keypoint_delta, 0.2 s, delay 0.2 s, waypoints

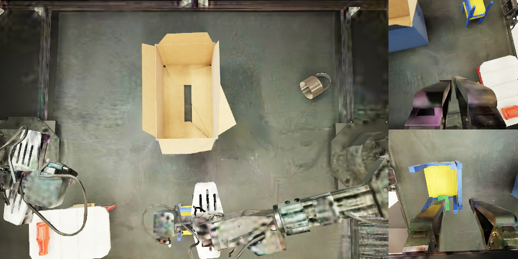R 12 737 -123, -13 99 -1, -5 0 100, 39. L -245 589 -31, 47 88 -8, -18 1 -98, 0. Camera 848, -1 99 10, 100 1 0

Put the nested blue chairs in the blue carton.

R502513501504500496502500504 L500500500499500500499500500
